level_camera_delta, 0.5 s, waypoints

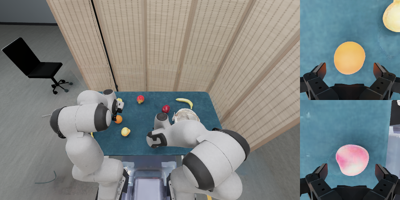R 82 985 402, 0 100 0, -1 0 -100, 85. L -290 985 605, 0 100 0, -10 0 -99, 85. Camera 1083, 1 78 63, 100 -1 0

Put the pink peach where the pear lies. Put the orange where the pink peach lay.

R501570498500500500496 L500568501500500500496
